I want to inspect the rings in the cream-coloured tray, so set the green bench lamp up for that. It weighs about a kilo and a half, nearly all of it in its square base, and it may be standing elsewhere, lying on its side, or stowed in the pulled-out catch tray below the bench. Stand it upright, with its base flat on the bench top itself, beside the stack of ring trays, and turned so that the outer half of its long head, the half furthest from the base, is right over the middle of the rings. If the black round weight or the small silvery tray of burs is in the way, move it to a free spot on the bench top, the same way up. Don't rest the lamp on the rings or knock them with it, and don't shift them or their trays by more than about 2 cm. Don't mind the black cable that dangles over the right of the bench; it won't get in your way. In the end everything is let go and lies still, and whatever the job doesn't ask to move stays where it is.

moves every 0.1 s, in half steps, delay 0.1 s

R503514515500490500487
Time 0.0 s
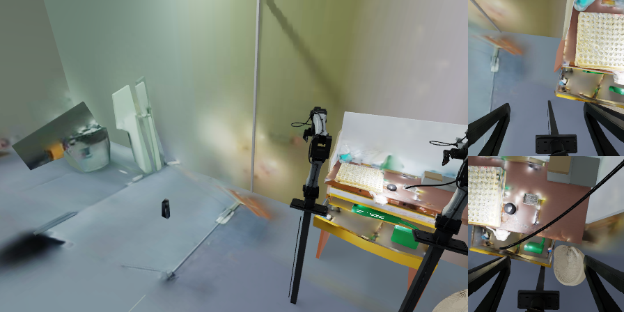C525 R791637524519589542590501456098 L631634602522587544589500455098

R507526532498480501487
R511544553499464503492
R515554569499454503500
R509540557504462502500
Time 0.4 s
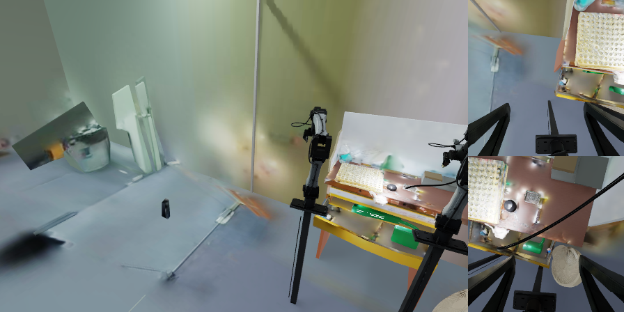C525 R793644529513590541594501467085 L631634602522587544589500455098

R508536559506460501500
R509534564507456500500
R507526553507462500500
R507538558507460503500
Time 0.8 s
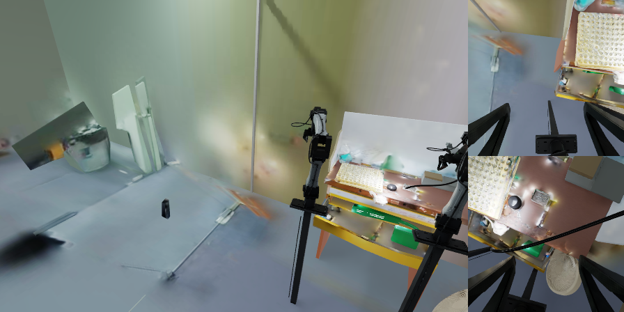C525 R795651537504591541599503484085 L631634602522587544589500455098

R505538562508456502500
R501530552508462502500
R504538557507460503500
R506538563508456502500
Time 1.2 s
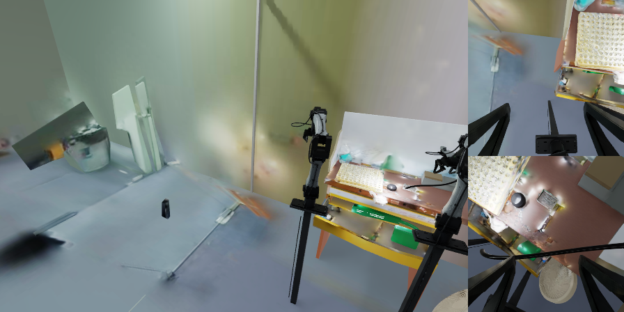C525 R797659544496591541600504501085 L631634602522587544589500455098

R502526554508462502500
R506532559508460502500
R501532562511454502500
R499520556511462502500
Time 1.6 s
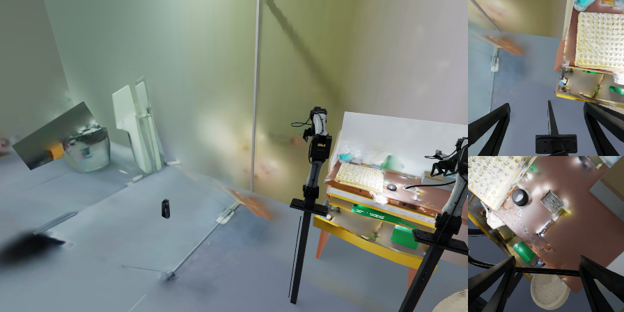C525 R799666551488591540598505518085 L631634602522587544589500455098

R497532560509458503500
R493538562509454503500
R492528553509460503500
R490540553508458504500
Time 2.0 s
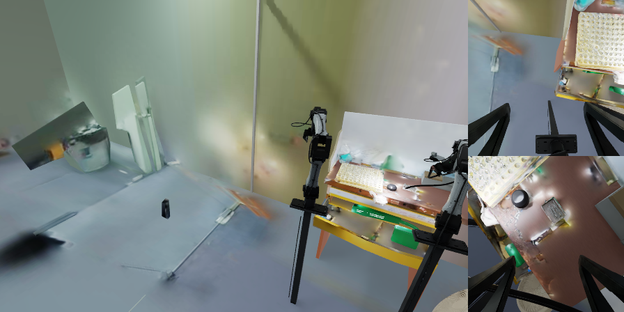C525 R801674559481590539593504536085 L631634602522587544589500455098

R491542554506454506500
R489530548508462504500
R486542548506458508500
R480548542504456509500
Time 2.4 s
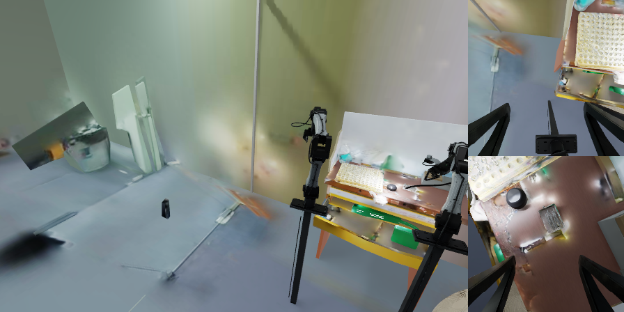C525 R803681566475590537586503552085 L631634602522587544589500455098

R485536542506462508500
R479542533503462508500
R473536525501466509500
R477530527504468509500
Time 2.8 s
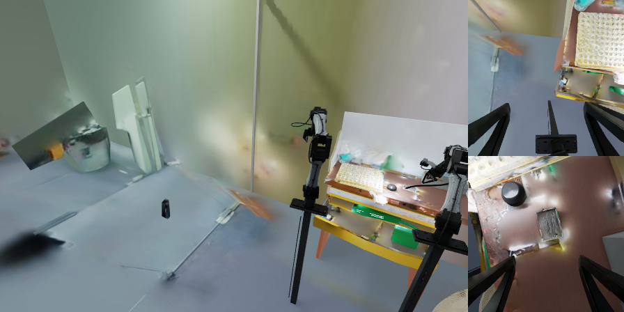C525 R805688573470589534576500566085 L631634602522587544589500455098

R476528521502472511500
R474526515501476512500
R473522511498480511500
R472518509498482511500
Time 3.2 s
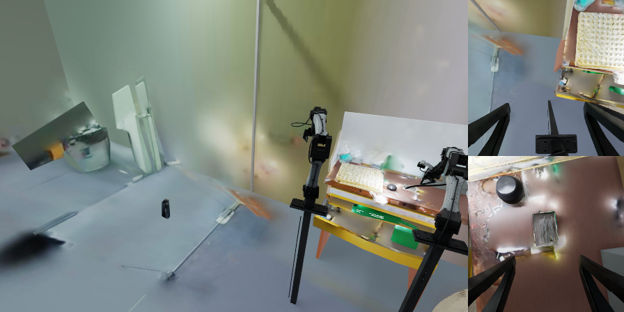C525 R805692577467589532568498573085 L631634602522587544589500455098

R473516506498484511500
R472514502499486513500
R472516502499486513500
R473516503499486513500
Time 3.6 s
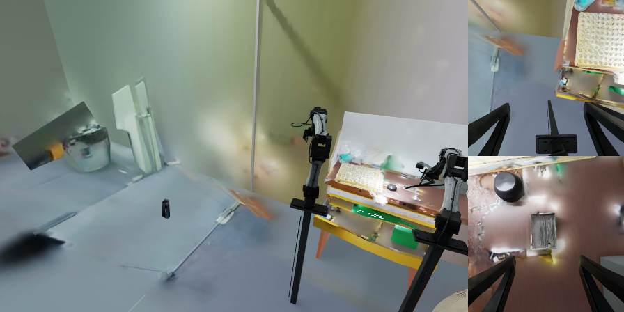C525 R805694579466589531564498577085 L631634602522587544589500455098

R474516505498488511500
R474512501496492512500
R471508496496494512500
R472504494496496512500
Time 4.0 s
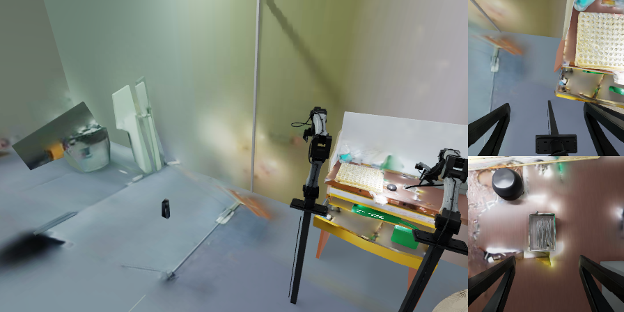C525 R805696580465589530561497579085 L631634602522587544589500455098

R473504496496496512500
R473504496496496512500
R473504496496496512500
R478504496498496511500
R484502498498498508500
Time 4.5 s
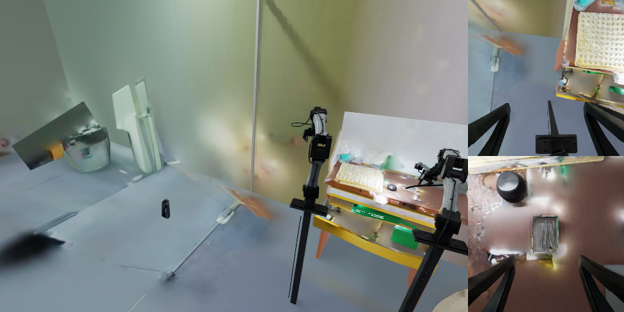C525 R803696579462588529560500580085 L631634602522587544589500455098

R493502497
hold
hold
hold
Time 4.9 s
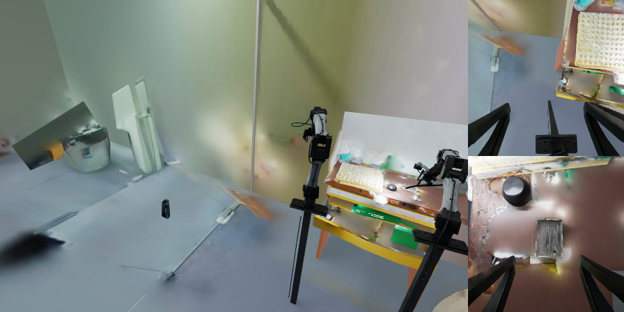C525 R802696579459587529560502580085 L631634602522587544589500455098

hold
R495520511499504498500
R486538519499508498500
R486540519499508498500
R487534523501508497500
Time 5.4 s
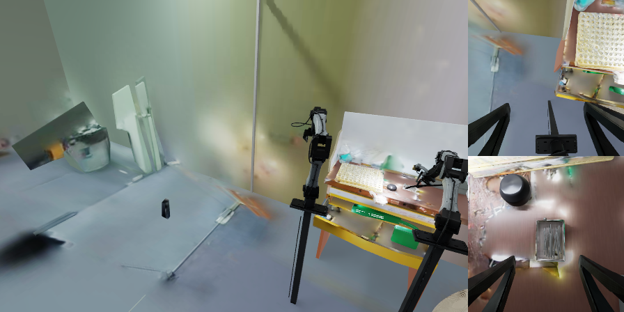C525 R799702579457587526560506580085 L631634602522587544589500455098

R497516528507508493500
R501516523506508494500
R499516517504508495500
R504500517506506494500
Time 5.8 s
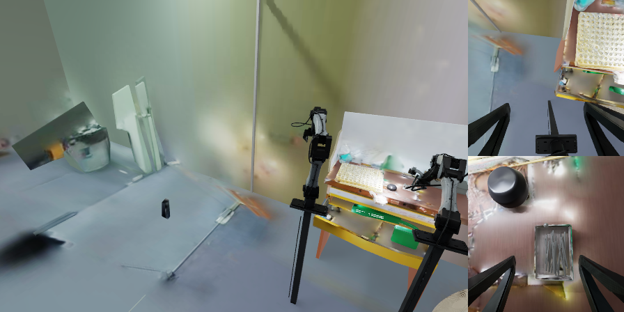C525 R797707582458587527562505579085 L631634602522587544589500455098

R503502515506504494500
R502500513504504495500
R499504513504504495500
R496506512502504496500
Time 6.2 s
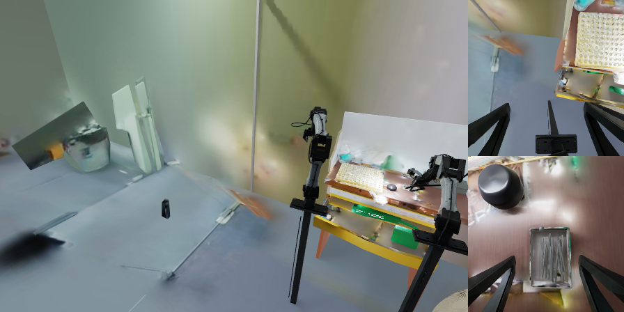C525 R797709583459587528562503579085 L631634602522587544589500455098

R497506509
R501500509502504496495
R504500507502504496495
R505498504502504496494
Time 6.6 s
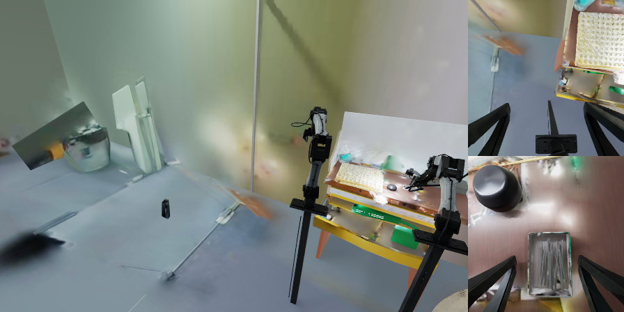C525 R796710584459587529562503579081 L631634602522587544589500455098

R504496502
R504496502501504497491
R504494502501504497491
R504494499501504497491
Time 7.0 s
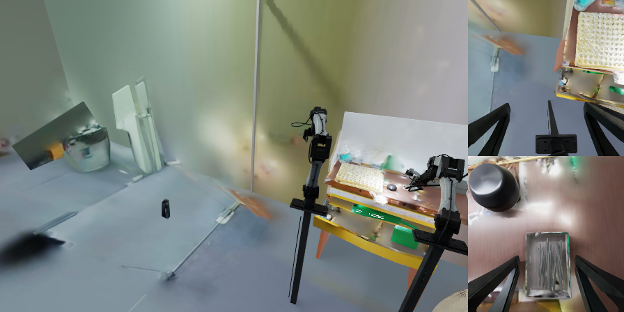C525 R796710585460587530562502578070 L631634602522587544589500455098

R502492496499502498491
R501492494499502498491
R499492496497500499491
R501494494497500499491
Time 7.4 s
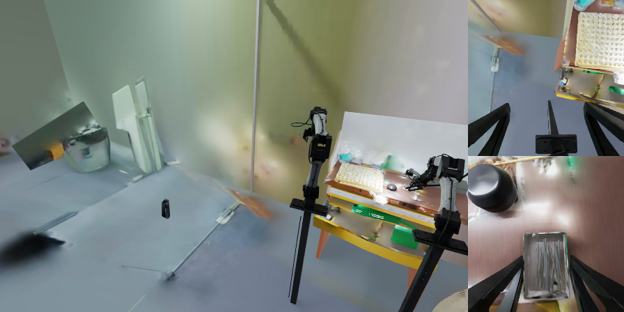C525 R796710585460587531563502578057 L631634602522587544589500455098

R502492496499500498491
R501492497499500498491
R502492499499500498491
R503494501501500497495
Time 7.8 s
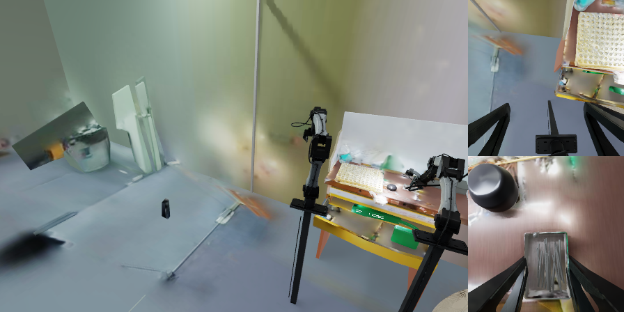C525 R796710584460587530563503577053 L631634602522587544589500455098

R504494502501500497495
R502494503501500497495
R503494505503500498506
R503494505
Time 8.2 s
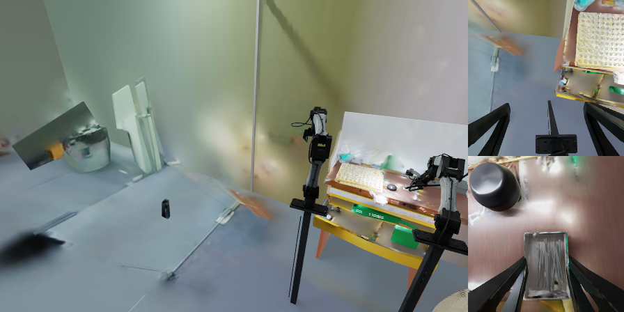C525 R796710583460587529563503577053 L631634602522587544589500455098

R503496505
R502496506
R502496506
R501498504
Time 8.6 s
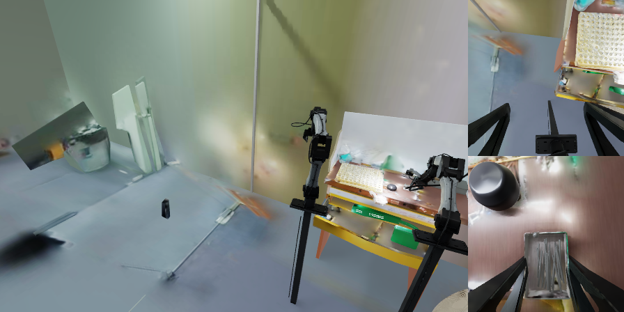C525 R796710584461588529563502577053 L631634602522587544589500455098

hold
hold
hold
hold
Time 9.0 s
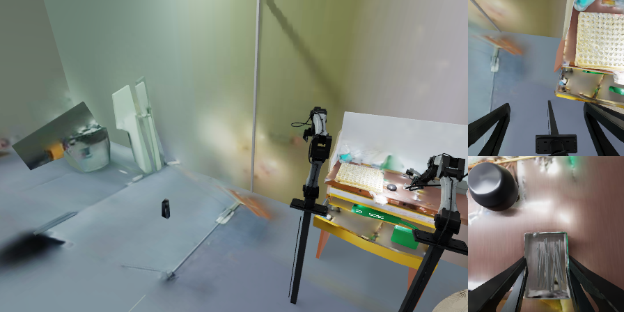C525 R797710584462587530563501577053 L631634602522587544589500455098

hold
R498482501
R499464503501498504500
R508432494501502504500
R514408486501506504500
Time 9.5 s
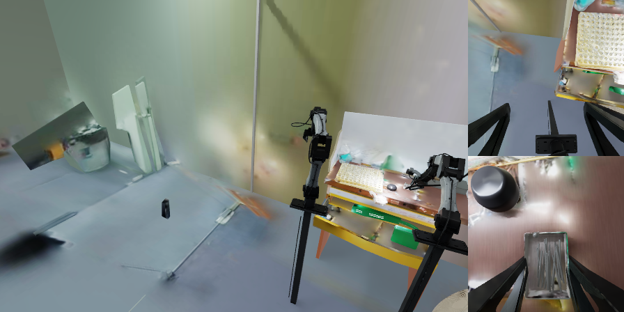C525 R797705585462587531563499577053 L631634602522587544589500455098

R532430464494512506500
R552444451494520506500
R567456448495524503500
R572472445495526503500
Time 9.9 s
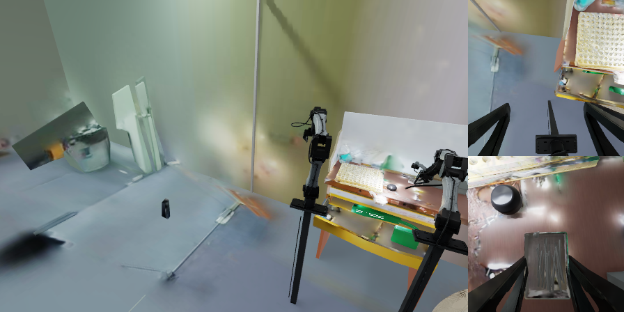C525 R804695581464587534569500572053 L631634602522587544589500455098

R569486444495526503500
R564498445496526505500
R565512447496526505500
R572520452498528501500
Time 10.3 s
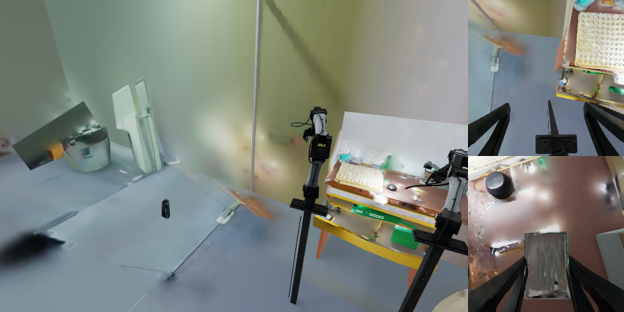C525 R815693572468587538578503562053 L631634602522587544589500455098

R567520460500526500500
R560532467502522499500
R554536476502518496500
R540532485502514496500
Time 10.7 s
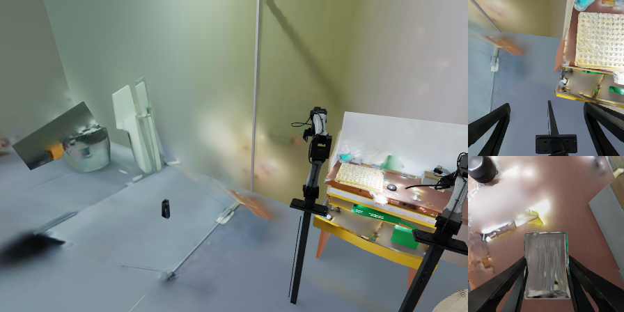C525 R825698564472587541586504551053 L631634602522587544589500455098

R526534495502508496500
R517534503502504496500
R511532505
R509530503
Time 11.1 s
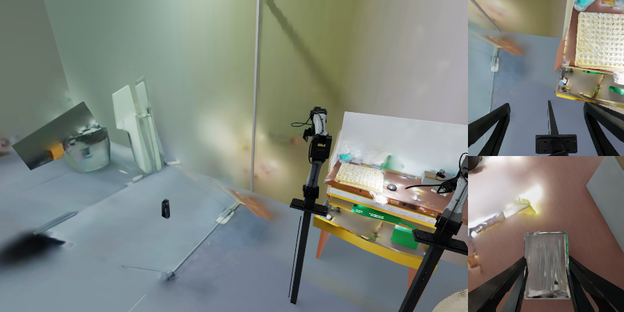C525 R827703563474587542588503548053 L631634602522587544589500455098

R507530503
R506532501
R506528501
R504528499
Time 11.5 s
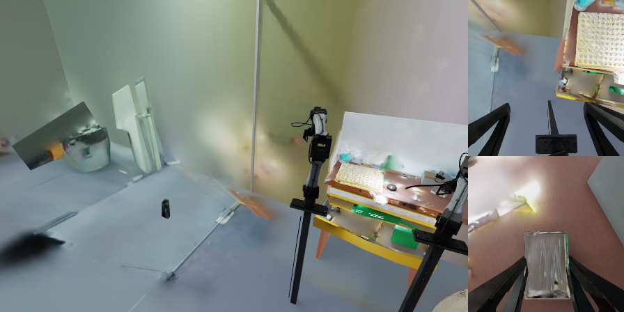C525 R827705563475587543588502548053 L631634602522587544589500455098

R503532498
R503534498
R503528498
R503524498
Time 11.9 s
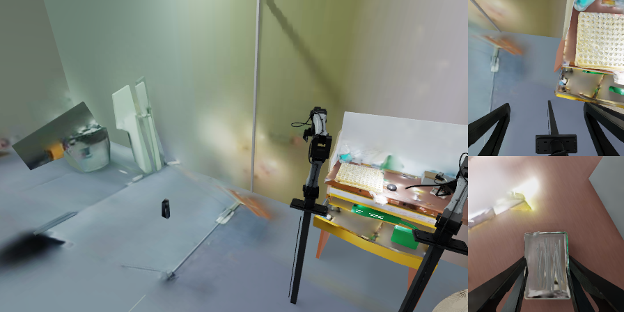C525 R828707564475586544588501548053 L631634602522587544589500455098

R502524496497500502533
R501524497497500502533
R501524497497500502520
R501522497
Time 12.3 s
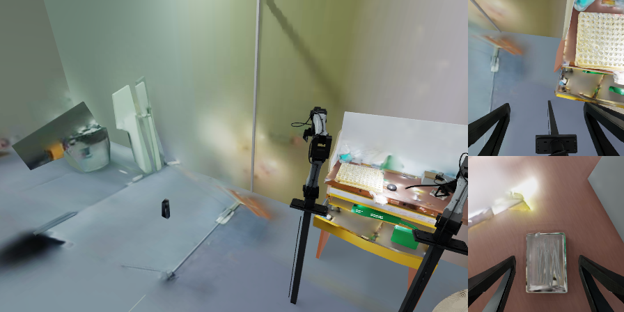C525 R828707564476586544588500548085 L631634602522587544589500455098

R499522496
R499522496
R499522496
R499520496
R498516497
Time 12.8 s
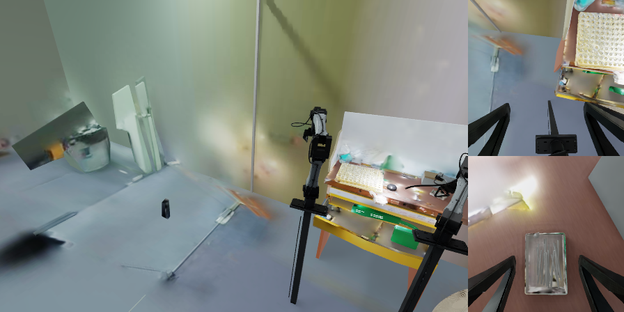C525 R828709564475587543588502548085 L631634602522587544589500455098

R499506498
hold
hold
R510474493
R518446488
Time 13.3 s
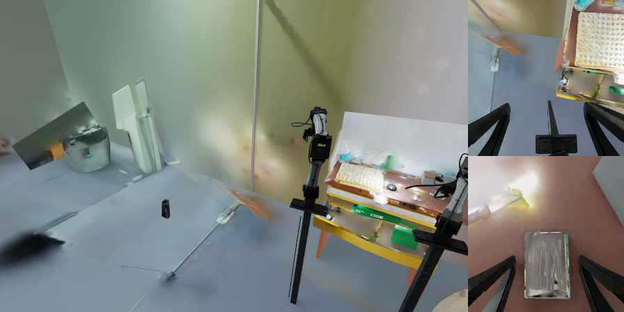C525 R828709563474587543588502548085 L631634602522587544589500455098

R509402484
R498368479497500499500
R456368488494498499500
R420366503492494496500
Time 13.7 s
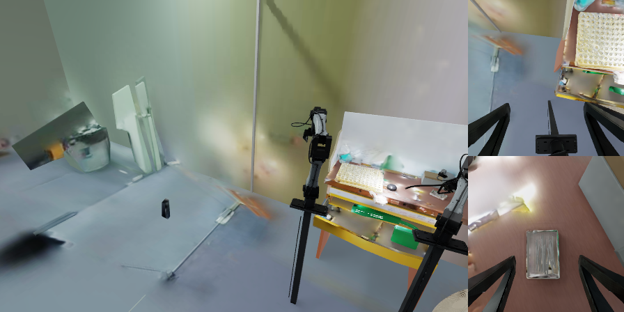C525 R830699562474587542588503547085 L631634602522587544589500455098

R399394515491494494500
R390420526493494493500
R395452522492498496500
R436468512494502494500
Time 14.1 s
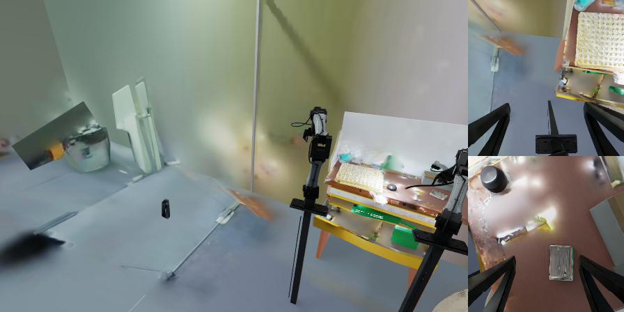C525 R813689566472589535585505553085 L631634602522587544589500455098

R449472517497504492500
R446470524501504487500
R431470529501502487500
R442464529504502488500
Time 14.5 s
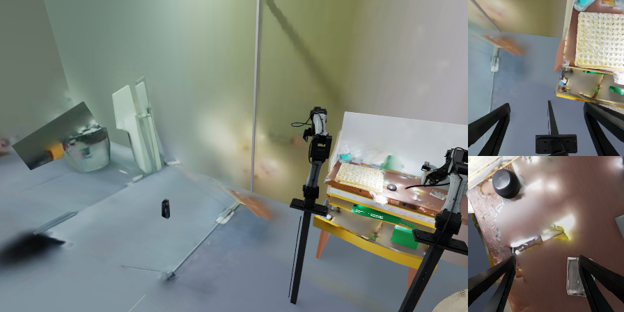C525 R802693568473592529585509552085 L631634602522587544589500455098

R444464535507502488500
R446470531507504488500
R436476531504504488500
R450470526507502488500
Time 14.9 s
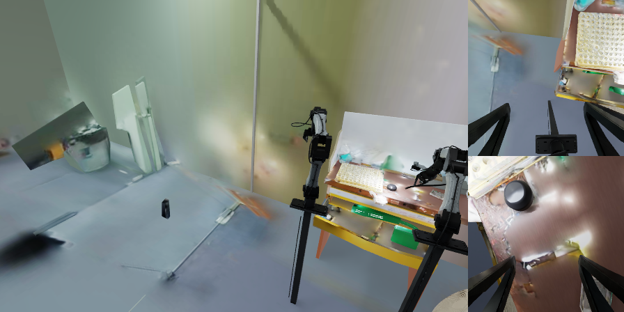C525 R792695572474593526584509553085 L631634602522587544589500455098

R445470532508502487500
R446470531508502487500
R443472531508504487500
R450470529509502489500
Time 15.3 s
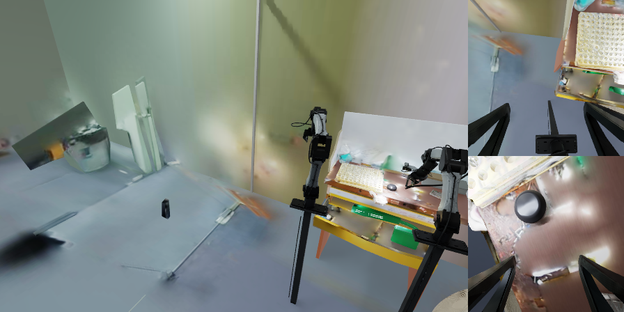C525 R781698575476595523583508555085 L631634602522587544589500455098

R457468526511504491500
R471464524511504491500
R476462521512504492500
R477462520512504492500
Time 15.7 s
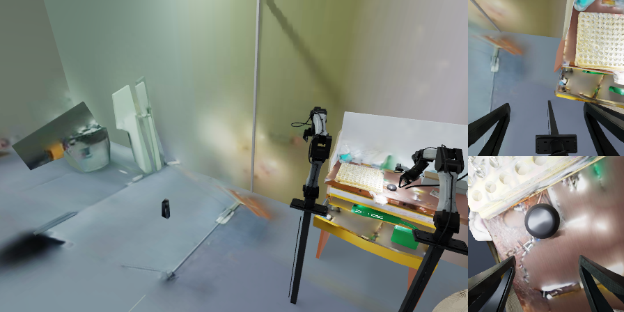C525 R775699577478595522583507555085 L631634602522587544589500455098

R479462516510504493500
R488460515510502493500
R490458514511502495500
R488460515511502495500
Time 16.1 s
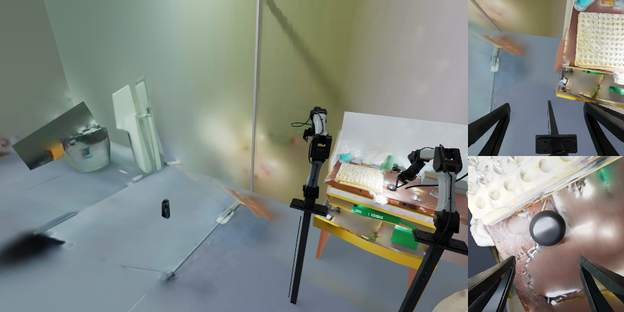C525 R772700578479596521584506555085 L631634602522587544589500455098

R485462517511502495500
R482462517510500493500
R486462514511500495500
R493462512511500495500
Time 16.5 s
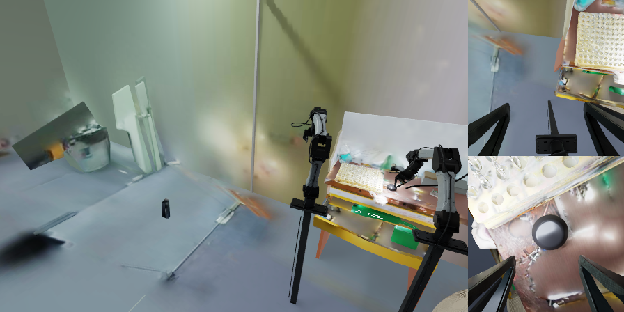C525 R769700579480596521583506555085 L631634602522587544589500455098

R499462510511502495500
R501462509511502495500
R501462509509502496500
R499460510511502495500
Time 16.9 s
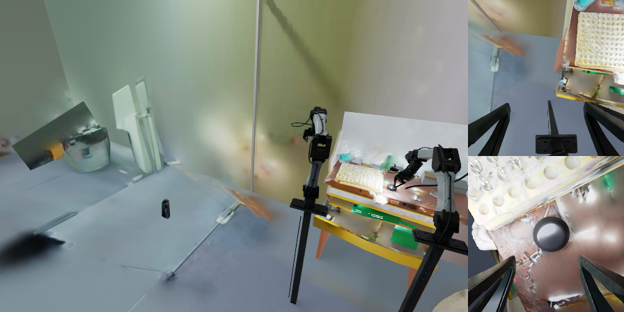C525 R769701579480596521584505554085 L631634602522587544589500455098

R499462510509500496500
R498470508508500497500
R499484506
hold
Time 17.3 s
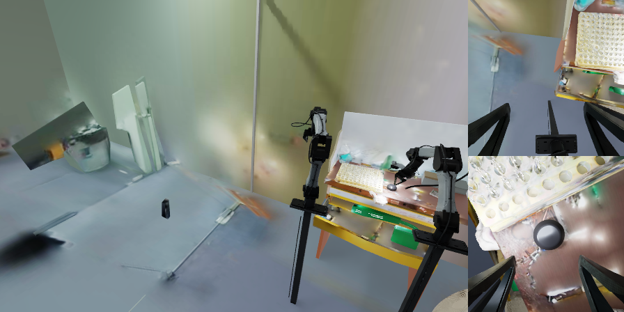C525 R769696580482595525584502554085 L631634602522587544589500455098

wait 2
R494522513
R491540523503500501500
R491544523
R492560520
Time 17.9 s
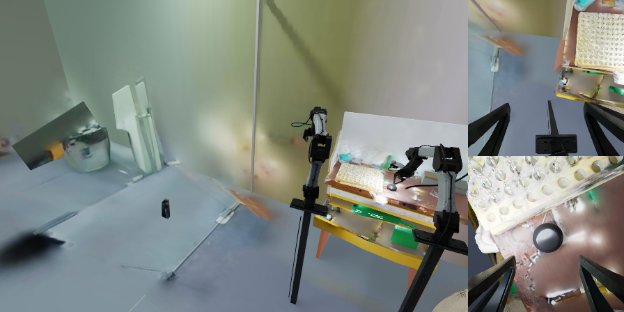C525 R768695583483594529584499555085 L631634602522587544589500455098

R493572512494500502500
R492576506492500503500
R491574501491500504500
R493562497492500503500
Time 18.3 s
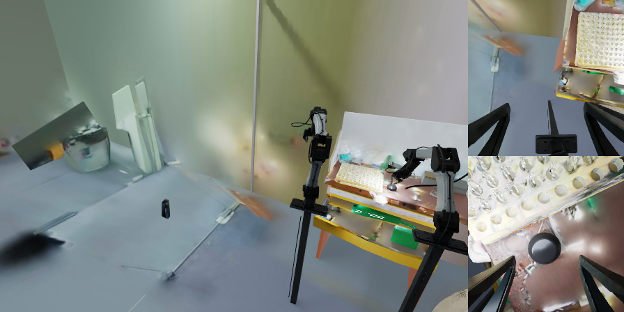C525 R767700585482594530584498555085 L631634602522587544589500455098

R496558498492500503495
R495558496492500503495
R494560494491500501500
R491562494489500502500
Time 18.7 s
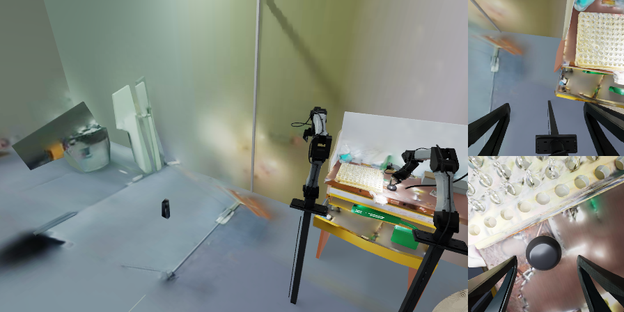C525 R767702587483594531584498555080 L631634602522587544589500455098

R493558493489500502500
R496554491489500502500
R499548491492502503500
R499542491492502503500
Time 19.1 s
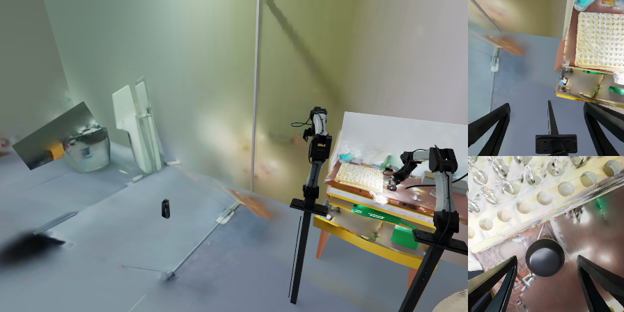C525 R767704587483594530584498555080 L631634602522587544589500455098

R499542488492502503500
R498542487491500501495
R498542487489500502495
R499536488491500501491
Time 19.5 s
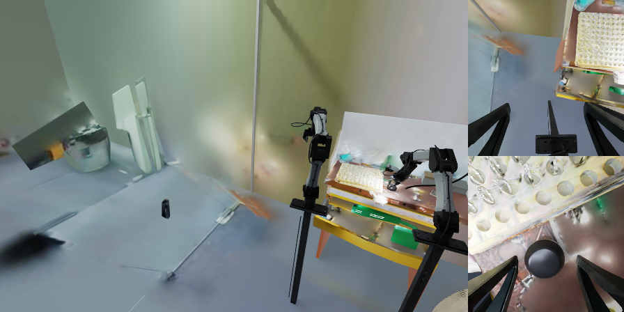C525 R766706587482594529584499554076 L631634602522587544589500455098

R499526491494500502491
R499510496498500501491
R500500500500500500491
R502496503502500499491
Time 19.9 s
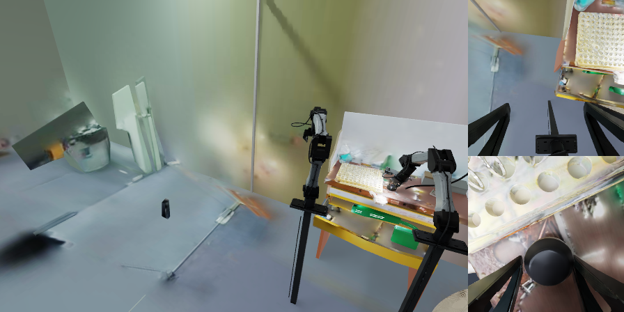C525 R766710585482595526584501554063 L631634602522587544589500455098

R500498500500500500491
R500498500500500500491
R500498500500500500495
R500498500500500500495
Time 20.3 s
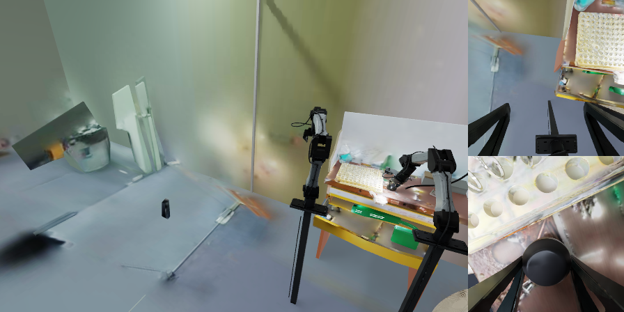C525 R766710585482595527584500554060 L631634602522587544589500455098

R500498500500500500495
R500498500500500500506
hold
hold
